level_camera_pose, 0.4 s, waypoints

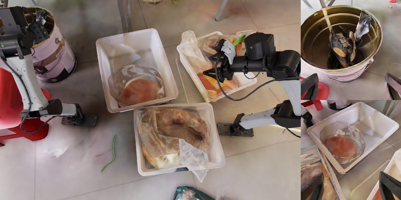R 238 593 404, -73 59 35, 43 0 90, 74. L -493 580 547, -41 58 70, 86 0 51, 88. Camera 1020, 1 92 40, 100 -1 0
R560648351427559535543500590074 L377645387459558570586500551088

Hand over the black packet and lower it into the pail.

R560648351427559534542501591074 L377646387459559569586501551088
